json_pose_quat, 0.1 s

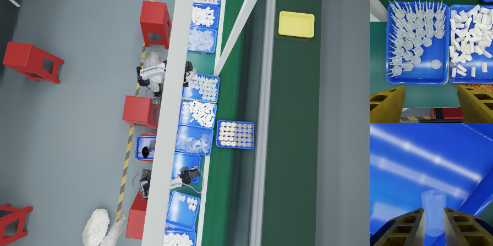R 337 -253 101, 0 0 -100, 42 -91 0, 19. L 273 446 293, 44 -2 -90, 1 -100 3, 60. Camera 303 -4 1453, -1 11 -99, 99 12 0
{"right": {"position": [0.337, -0.253, 0.101], "rotation": [0.001, -0.976, -0.217, -0.001], "gripper": 0.019}, "left": {"position": [0.273, 0.446, 0.293], "rotation": [0.013, 0.974, 0.006, 0.228], "gripper": 0.060}}

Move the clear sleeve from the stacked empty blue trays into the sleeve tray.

{"right": {"position": [0.349, -0.205, 0.101], "rotation": [0.008, -0.974, -0.224, -0.026], "gripper": 0.017}, "left": {"position": [0.273, 0.447, 0.293]}}
